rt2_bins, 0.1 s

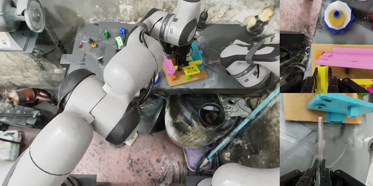R 632 -426 60, 48 15 -87, 83 24 50, 10. L 567 -187 93, -19 -5 -98, 94 28 -19, 21. Camera 72 -2 922, 39 0 -92, 2 -100 1

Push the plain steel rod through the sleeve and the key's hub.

0 128 128 128 128 128 128 255 128 128 126 128 128 128 255
